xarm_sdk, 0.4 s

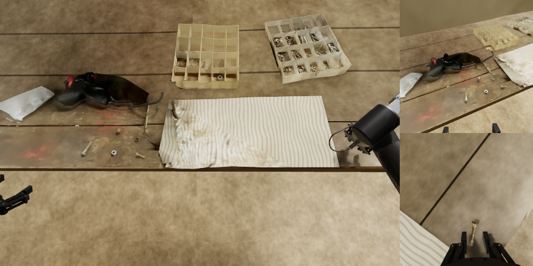R 541 -437 41, 26 -27 -93, -80 -60 -5, 25. L 363 426 200, 75 -31 -58, -37 -93 1, 70. Camera 156 -7 858, 46 2 -89, 1 -100 -2
right.set_servo_cartesian([541.3, -436.6, 40.8, -176.9, -21.8, -54.4])
right.set_gripper_position(305)
left.set_servo_cartesian([363.2, 425.6, 199.9, 179.5, -54.5, -21.5])
left.set_gripper_position(850)

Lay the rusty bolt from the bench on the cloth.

right.set_servo_cartesian([540.6, -438.3, 40.0, -176.9, -21.7, -56.0])
right.set_gripper_position(314)
